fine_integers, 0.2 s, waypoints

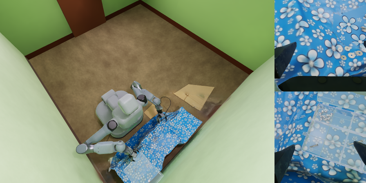R 384 -201 228, 57 23 -79, 38 -92 0, 92. L 295 320 108, 77 -26 -59, -29 -96 4, 101. Camera 440 -253 1860, -36 31 -88, 66 76 0
38439,-20147,22843,-28016,-5540,-9671,9189,29460,32039,10831,26350,-3551,13283,10140

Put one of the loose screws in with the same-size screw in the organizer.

37226,-16899,21739,-27727,-6615,-9138,7751,29460,32039,10831,26350,-3551,13283,10140
